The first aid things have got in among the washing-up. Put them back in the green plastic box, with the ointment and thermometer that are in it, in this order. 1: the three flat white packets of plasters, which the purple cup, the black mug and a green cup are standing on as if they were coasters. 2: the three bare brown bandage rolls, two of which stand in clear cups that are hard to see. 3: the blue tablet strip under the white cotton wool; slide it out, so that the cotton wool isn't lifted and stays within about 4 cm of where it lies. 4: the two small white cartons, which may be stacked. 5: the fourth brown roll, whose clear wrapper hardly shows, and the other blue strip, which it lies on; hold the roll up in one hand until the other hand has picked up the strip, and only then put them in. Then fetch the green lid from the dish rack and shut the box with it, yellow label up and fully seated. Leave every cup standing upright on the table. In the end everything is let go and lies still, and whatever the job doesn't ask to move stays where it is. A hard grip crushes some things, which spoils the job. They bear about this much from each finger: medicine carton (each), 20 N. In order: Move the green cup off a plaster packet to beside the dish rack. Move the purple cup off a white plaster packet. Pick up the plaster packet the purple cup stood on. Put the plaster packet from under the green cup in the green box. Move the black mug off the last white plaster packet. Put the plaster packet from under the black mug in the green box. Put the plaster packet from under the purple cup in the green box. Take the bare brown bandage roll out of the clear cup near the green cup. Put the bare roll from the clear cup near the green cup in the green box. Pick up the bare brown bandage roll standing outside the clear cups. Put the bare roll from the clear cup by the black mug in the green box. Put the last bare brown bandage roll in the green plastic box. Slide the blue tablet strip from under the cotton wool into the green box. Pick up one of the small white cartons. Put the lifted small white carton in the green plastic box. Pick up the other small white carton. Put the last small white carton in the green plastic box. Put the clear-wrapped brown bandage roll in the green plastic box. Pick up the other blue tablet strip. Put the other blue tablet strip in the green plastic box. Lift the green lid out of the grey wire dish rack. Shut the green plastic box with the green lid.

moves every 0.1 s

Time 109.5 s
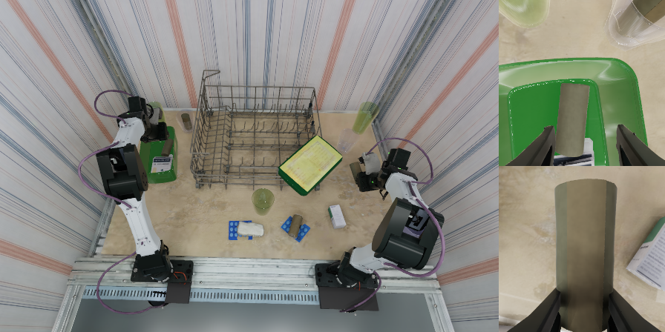C557 R604715370488585552598502519029 L411712423512588547599486501043

R500467505520495503490 L514458506505500503511
R499467504521495504490 L521471518507500506511
R500465501523495504490 L527478530510501509505
R500461502525494504490 L528484538511500509500
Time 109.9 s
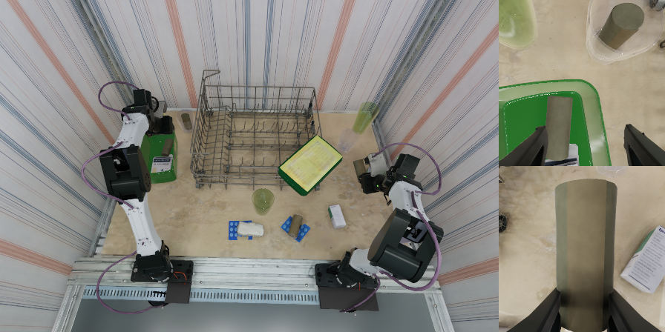C557 R605710369485576563598502521029 L418706427511585551599489497054

R499459503526493503490 L522493544510498509500
R498459503526493503490 L514502544508496508500
R495458501528493504490 L512507544508495507500
R492456500529493504490 L513507542508495507500
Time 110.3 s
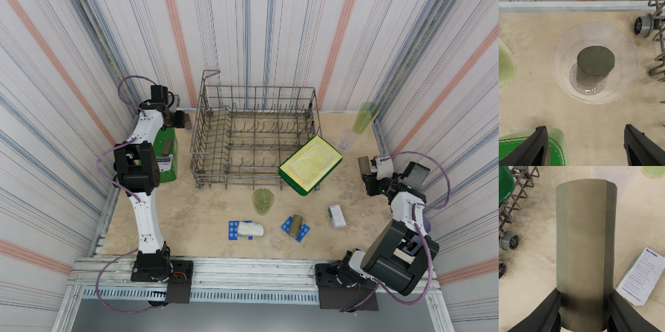C557 R605704368481562576597501523029 L426709438507583555600495495054

R492459500526493503490 L511501536508496506500
R488456499528493503490 L506494525507496505500
R484455497530493504490 L499490514506496504500
R477454492533493505490 L495488510505496503500
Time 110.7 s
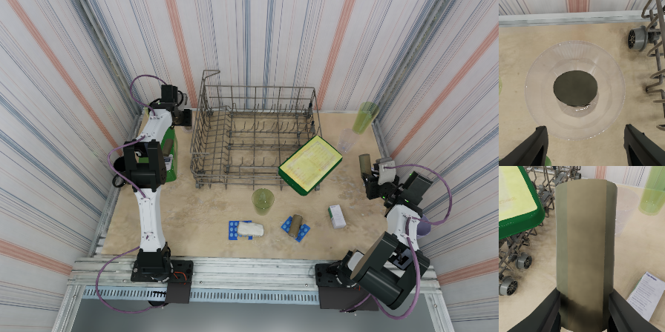C557 R601698366476544587596499527029 L431712443505582557600498494054

R473450491535492505490 L495488509505496503500
R469450490530487505490 L495488508505496502500
R467450489525483505490 L496488508505496502500
R462454487519477506490 L496489508504496502500
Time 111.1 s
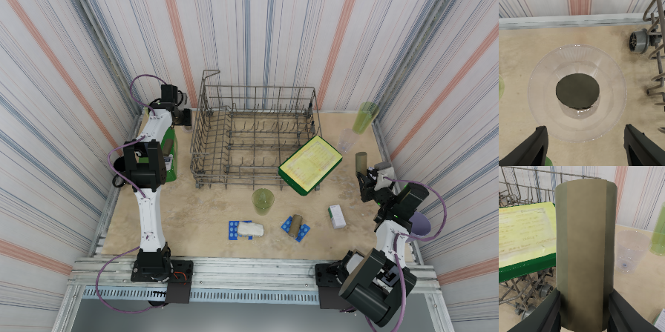C557 R593689364466521592594497535029 L430712444504581558600499495054

R457462483514473507490 L496489507504496502500
R452470480509471507490 L496489507504497502500
R448474478507470507490 L496490507504497502500
R458477481506477504490 L496490507504497502500
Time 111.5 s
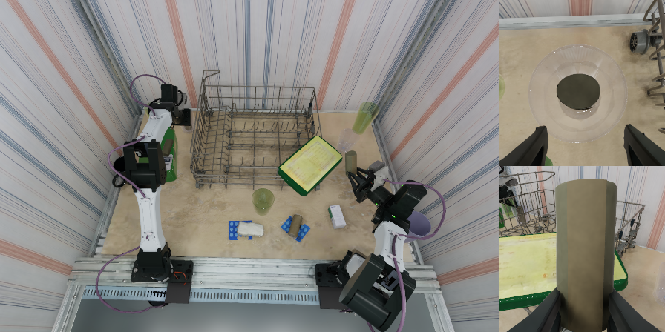C557 R581683361444511582583501556029 L430711444504581558600499495054

R460479480506478504490 L496489507504497502500
R459481480505479504490 L496490507504497502500
R461483481505480504490 L496490507504497502500
R459486480504480505490 L496489507504497502500
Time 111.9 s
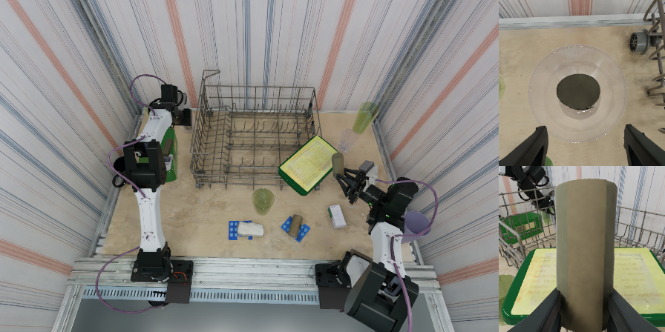C557 R569680357429506570570503571029 L430711444504581558600499495054

R458486479504481505504 L496490507504497502500
R458486479504481505490 L496490507504497502500
R458484479505481504493 L497490507504497502500
R459483481506482504493 L496489507504497502500
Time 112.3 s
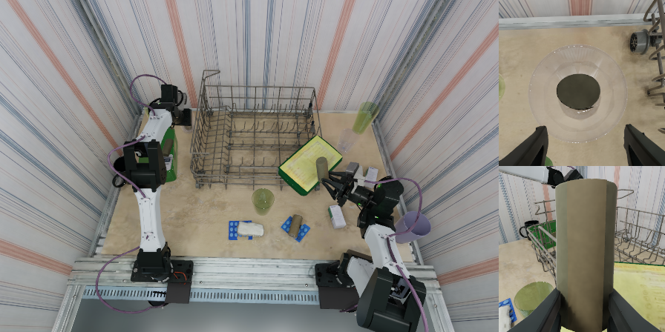C557 R555678352416501554554505584029 L430711444504581558600499495054

R459485481505483504493 L496490507504497502500
R460487483504484505490 L496490507504497502500
R461488484504485505490 L496490507504497502500
R463487487504486505490 L496490507504497502500
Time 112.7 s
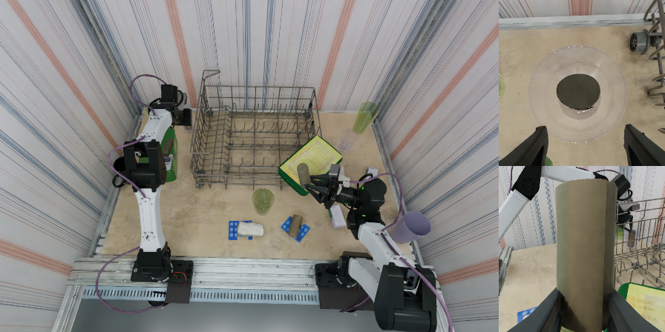C557 R540677346406497533533506594029 L430711444504581558600499495054

R463486487505487506504 L496490507504497502500
R463485488505488506500 L497490506504497501500
R466484489506489506490 L498491505503498501500
R477483494506494506490 L499494503
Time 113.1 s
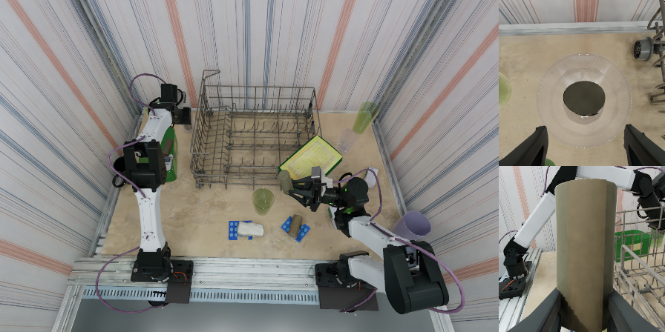C557 R527678341401494515515508599029 L429710445502580560600500497054

R482481497507496506490 L500495502
R484479499507496506504 L500496501
R483479498507496505500 L501497501
R485478500507496505490 L501497501
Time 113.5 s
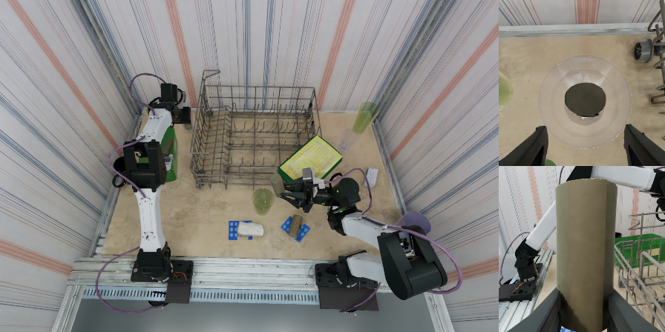C557 R521678339401492508507508599029 L429710445501580560600500497054

R488478501507498505490 L501497501
R490480502506499505490 L500497501
R491481502505499505504 L500497501
R492481502505499505500 L500497501
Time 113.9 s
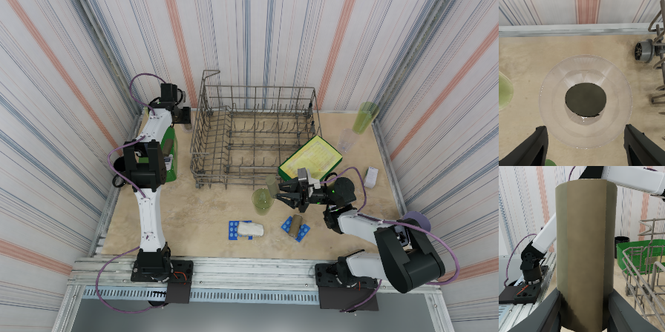C557 R518677338400491503502507600029 L429710445501580560600500497054

R492481503505499505490 L500497501
R493481503505499505490 L500497501
R495481503505500504504
R497482504505501504500
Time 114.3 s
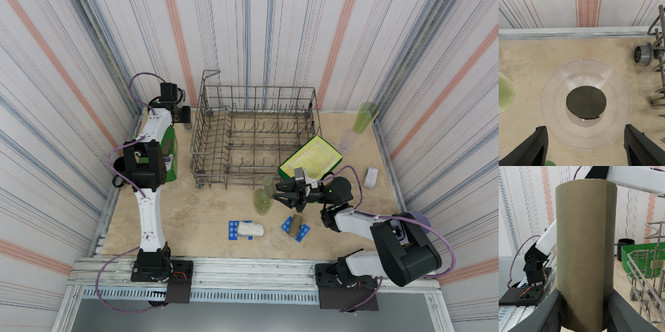C557 R516676338401490500499506600029 L429709446501579561600500498054

R499482504505502504490
R499483505505502504490
R499483505504502504504
R499484505504502503500
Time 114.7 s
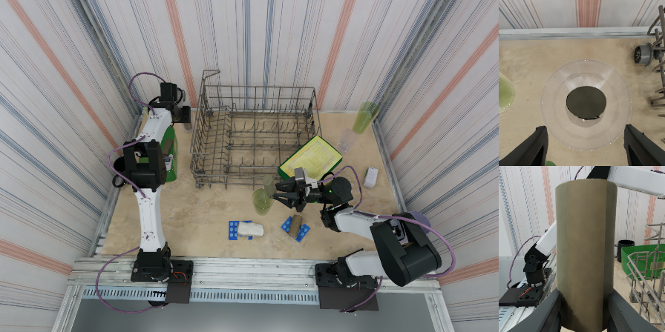C557 R516676338401489500499506600029 L429709446501579561600500498054

R499484505504502503490
R499484505504502503490
R499484505504502503504
R499484505504502503500
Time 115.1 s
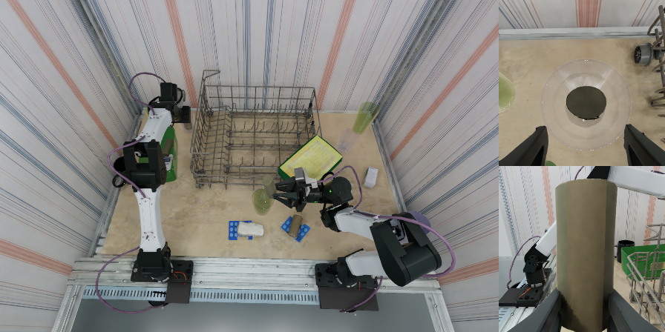C557 R516676338401489500499505600029 L429709446501579561600500498054

R500485505504502503490
R500487503503502503490
R500492501502501502504
R501493500
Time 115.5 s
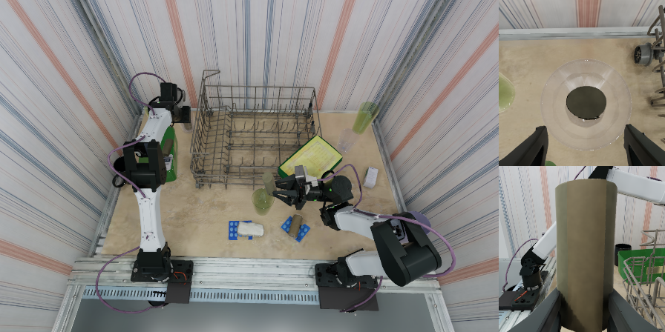C557 R515674339401488501501504600029 L429709446501579561600500498054

R501493500502501502490
R501493500
R501493500502501502504
R501493500
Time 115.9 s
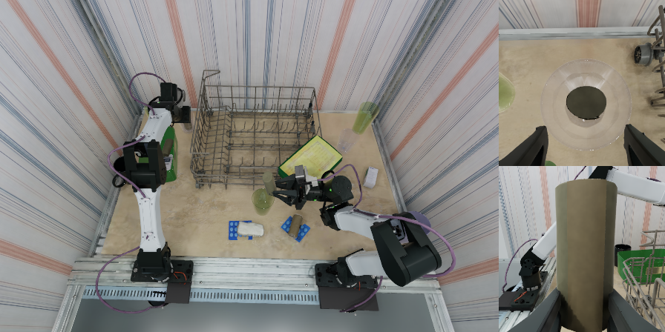C557 R515674339401488501501504600029 L429709446501579561600500498054

R501493500502500501490
R501494500
R501493500502500501504
R501494499
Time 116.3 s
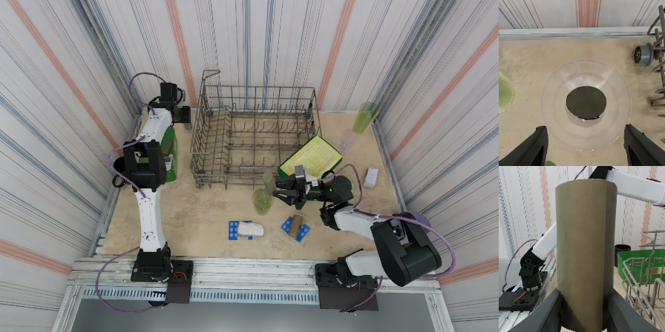C557 R515674339401488501501503600029 L429709446501579561600500498054

R501494499502500501490
R501494499
R501494500502500501504
R501494499 L501506506
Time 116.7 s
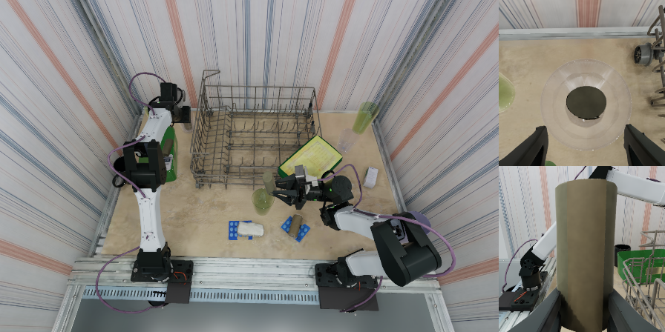C557 R515674339401488501501503600029 L429709446501579561600500498054

R501494499502500501490 L501511512
R501494500 L500520516
R501494500502500501504 L500531514
R501494499 L499534510497500500500
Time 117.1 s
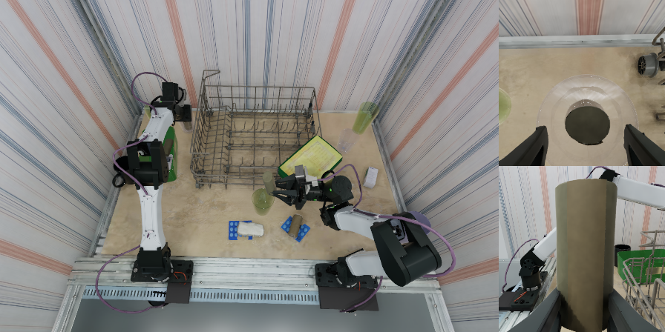C557 R515674339401488501501503600029 L429713451501579562600500498054

R501494499502500501490 L500529510
R501494500 L500516508
R501494499502500501504 L500514504
R501494499 L499513501498499500468
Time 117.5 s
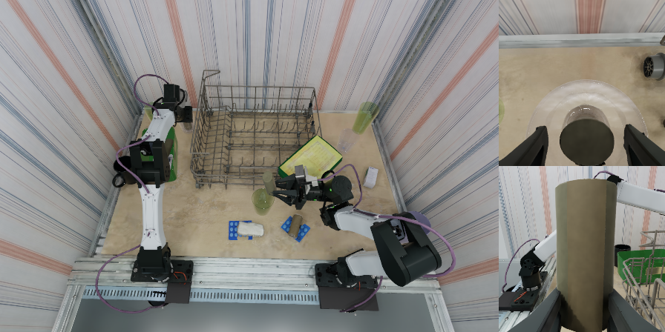C557 R515674339401488501501503600029 L429715453501578562600500498046

R501494499 L500512501498499500468
R501494499502500501490 L500511501498500500484
R501494500 L500511500498500500493
R501494499501500501504 L500511499498500500493
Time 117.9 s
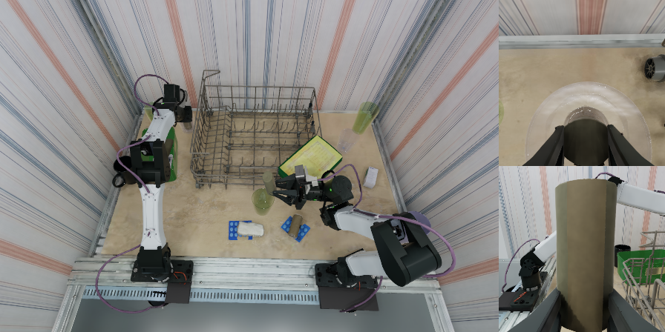C557 R515673339401487501501503600029 L429716453501578562600500498029

R501495499 L500511499498500500493
R501495499501500501490 L500497497500500500490
R501496500 L500484496503500500490
R501496500501500501504 L500465495506500500490
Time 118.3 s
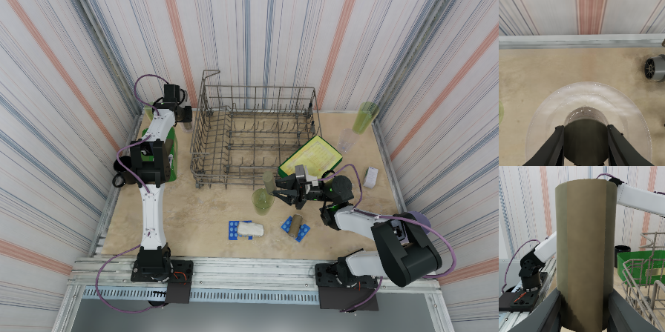C557 R515673339401487501501503600029 L429716453501578563600500498029

R501496500 L500447493509500500490
R501496500501500501490 L501428493512500500490
R501496500 L501413494515500501490
R501496500501500501504 L501428495513500500490
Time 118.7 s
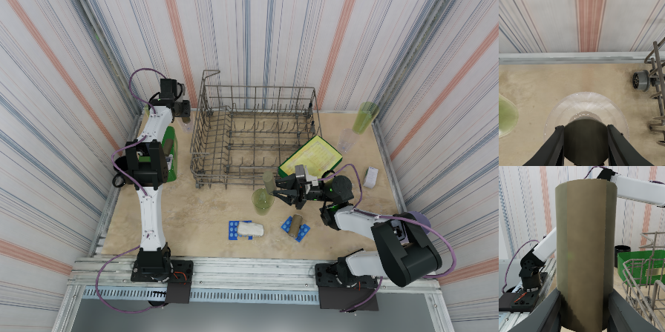C557 R515673339401487501501503600029 L429702452501573569600500498029

R501496500 L495437486509499501490
R501496500 L489444478505498501490
R501496500502500501490 L481459467498497501490
R501497500 L473470458493496501490
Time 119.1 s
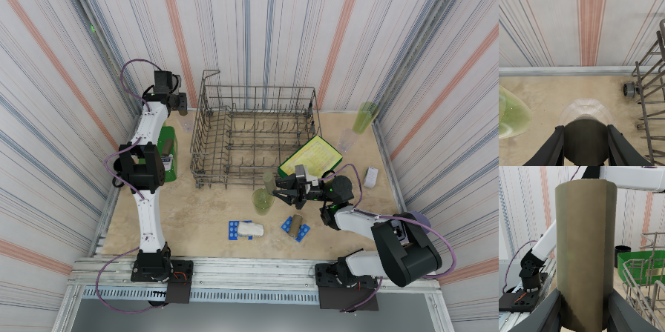C557 R515673339401487501501503600029 L428690449500570571600501499029

R501497500501500501504 L466482453488495502490
R501498500 L472490461489496501490
L475497460488497502490
R500499500501500500490 L477497457488497502490
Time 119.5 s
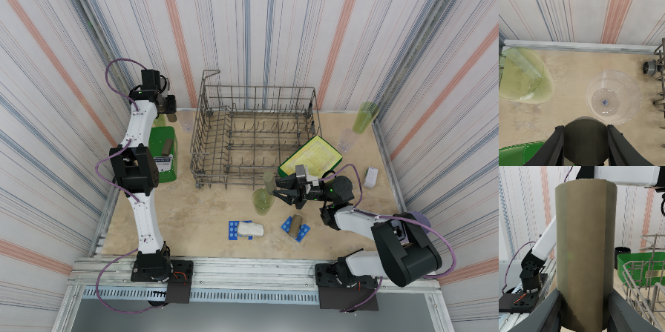C557 R515672339401487501501503600029 L419690440496578562600501505029

L474494453487497503490
R500499500501500500504 L471492451485496503490
L471492453484496503490
L476493456484496503490
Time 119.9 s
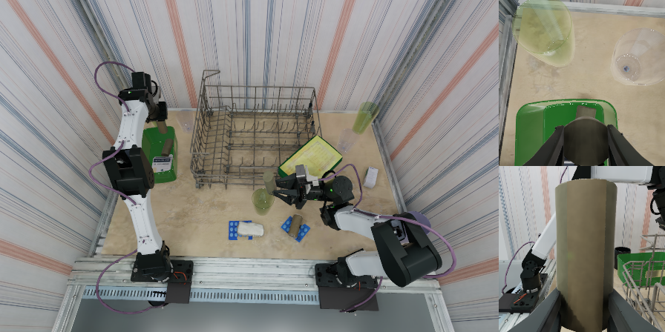C557 R515672339401487501501503600029 L410692429492587549599504510029

R500499500500500500490 L485489468489498502490
L489493473490499502490
R500499500500500500504 L490498475490499502490
L488501475490499502490
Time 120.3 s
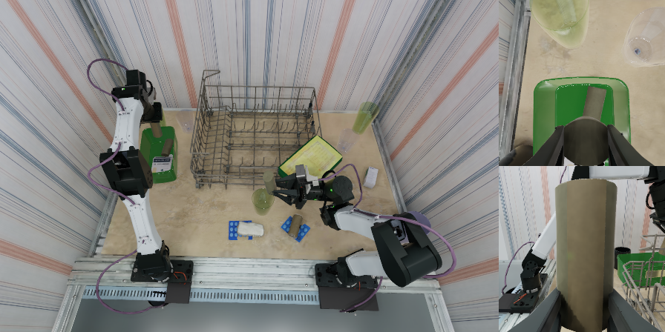C557 R515672339401487501501502600029 L407690423489590543599506512029

L487503477491499502490
R500500500500500500490 L487504479491499501490
L489503482492499501490
R500500500500500500504 L490502483493499501490
